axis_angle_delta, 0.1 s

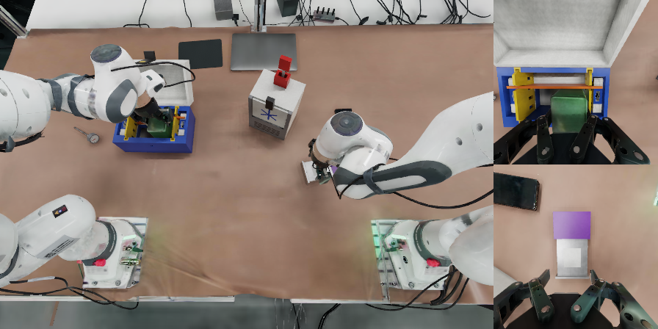R 258 -198 62, 0 0 -100, -98 -20 0, 85. L 408 372 133, 0 2 -100, 1 -100 -2, 65. Camera -16 32 933, 31 2 -95, 0 -100 -2

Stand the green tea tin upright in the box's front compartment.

right position: 0.0 0.0 0.0; rotation: 0.46 -0.87 0.16 0.1; gripper: 8.4
left position: -0.2 0.0 -0.1; rotation: -0.48 0.87 0.13 0.5; gripper: 3.1
